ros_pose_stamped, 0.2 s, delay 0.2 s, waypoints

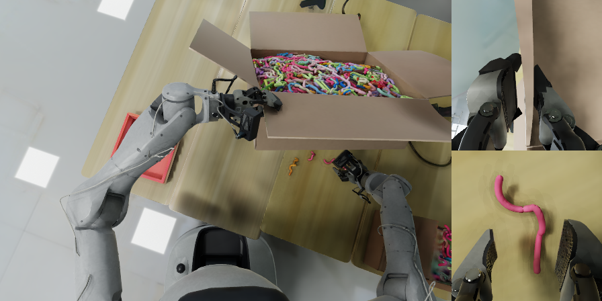R 433 -466 39, 46 33 -82, 70 -70 12, 53. L 526 -127 471, 7 -99 -12, -63 5 -77, 7. Camera 295 6 1123, 17 -1 -99, 1 -100 1
right_pose: {position: {x: 0.4332, y: -0.4663, z: 0.0386}, orientation: {x: -0.876, y: -0.380, z: -0.290, w: 0.060}}
right_gripper: {position: 0.0525}
left_pose: {position: {x: 0.5262, y: -0.1270, z: 0.4712}, orientation: {x: 0.274, y: -0.696, z: 0.634, w: 0.198}}
left_gripper: {position: 0.0066}

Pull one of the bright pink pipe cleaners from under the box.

right_pose: {position: {x: 0.4428, y: -0.4764, z: 0.0386}, orientation: {x: -0.876, y: -0.379, z: -0.292, w: 0.056}}
right_gripper: {position: 0.0502}
left_pose: {position: {x: 0.5258, y: -0.1266, z: 0.4704}, orientation: {x: 0.270, y: -0.698, z: 0.635, w: 0.192}}
left_gripper: {position: 0.0000}
